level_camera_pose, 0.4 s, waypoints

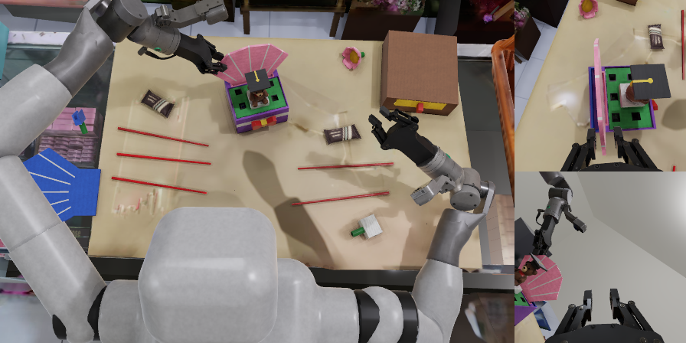R 235 806 373, -77 -42 47, 57 -79 24, 22. L -88 867 534, 63 76 12, 27 -7 -96, 23. Camera 1040, -1 95 31, 100 1 0
R559702343423458547557421524022 L478717384563576512527493404023

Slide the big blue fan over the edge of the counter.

R559702343423458547557422524023 L470707391559578520540493408070
